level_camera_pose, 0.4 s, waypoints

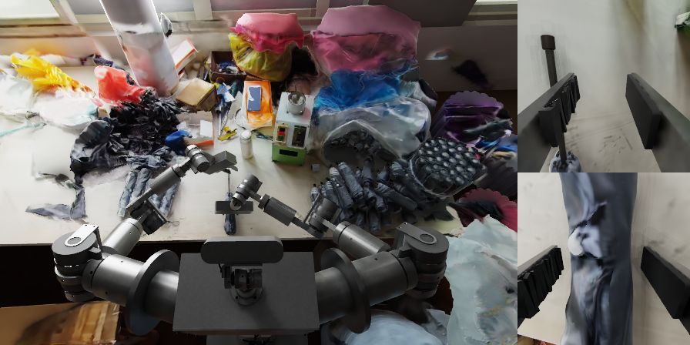R -165 1393 571, -22 96 20, 98 21 7, 63. L -161 1343 780, 48 86 18, 86 -50 7, 37. Camera 1422, -2 87 50, 100 2 0
R459848393478596520598521507063 L460836445548586518586450507037

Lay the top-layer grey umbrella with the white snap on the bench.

R463834391478596520598521507062 L468825439549585518586449507036
